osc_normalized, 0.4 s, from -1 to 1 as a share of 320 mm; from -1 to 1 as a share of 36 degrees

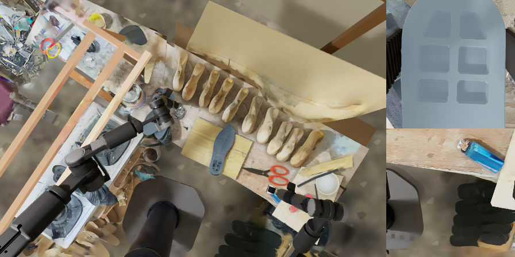R 449 -427 183, -5 0 -100, -5 -100 0, 75. L 684 160 56, 19 4 -98, -15 -99 -7, 59. Camera 535 -17 1364, 4 1 -100, 33 -94 0

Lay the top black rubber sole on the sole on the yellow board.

[0.000, 0.000, 0.000, 0.000, 0.000, 0.000, -1.00, 0.002, -0.003, 0.023, -0.004, -0.001, -0.002, -0.33]
